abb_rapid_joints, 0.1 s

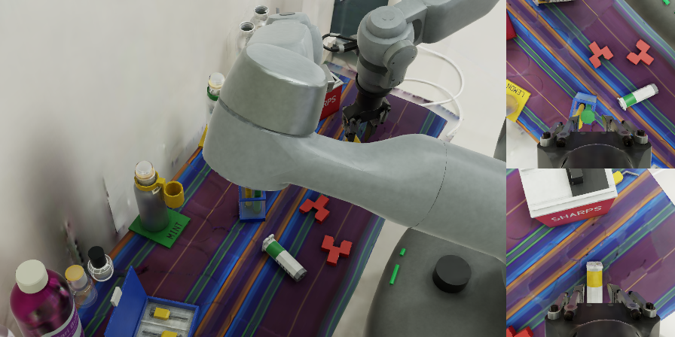R joints -8 34 -46 113 150 7 82, 361 -220 39, 6 -6 -100, -64 -77 1, 36. L joints -49 -73 95 -96 -25 25 56, 457 18 153, 12 0 -99, -71 70 -8, 35. Camera 141 676 1068, 29 -55 -78, -89 -46 0
T_ROB_R: MoveAbsJ [-8.1,34.2,-45.5,113.5,149.7,7.4,81.6], vmax, fine, tool0;
T_ROB_R: g_MoveTo 35.7;
T_ROB_L: MoveAbsJ [-49.2,-72.6,95.0,-96.4,-24.7,25.3,55.8], vmax, fine, tool0;
T_ROB_L: g_MoveTo 35.0;

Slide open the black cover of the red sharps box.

T_ROB_R: MoveAbsJ [-3.2,30.6,-47.9,118.1,149.4,7.9,82.4], vmax, fine, tool0;
T_ROB_R: g_MoveTo 36.3;
T_ROB_L: g_MoveTo 35.3;
